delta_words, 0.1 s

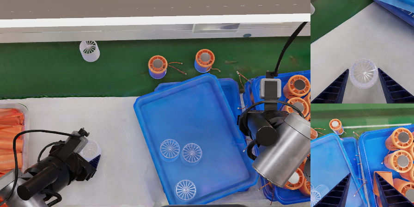R 257 919 233, 8 87 49, 100 -7 -4, 54. L -186 1086 177, 42 74 53, 78 1 -63, 65. Camera 1126, 0 96 28, 100 0 0

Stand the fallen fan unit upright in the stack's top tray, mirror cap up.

R right 40 up 12 near 26 tipnear 6 cw 2 tipright 4 close 1 L right 0 tipaway 0 close 26
